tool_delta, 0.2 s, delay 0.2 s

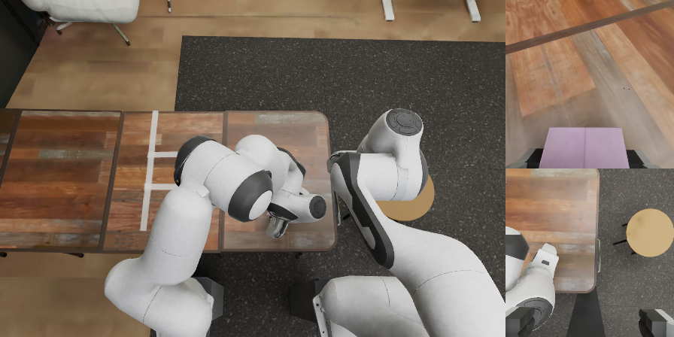R 303 870 323, 1 100 0, 100 -1 1, 78. L 101 1247 308, -37 91 18, 43 0 90, 49. Camera 1314, 1 93 36, 100 -1 0

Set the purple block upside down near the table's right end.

L455525475502458494458
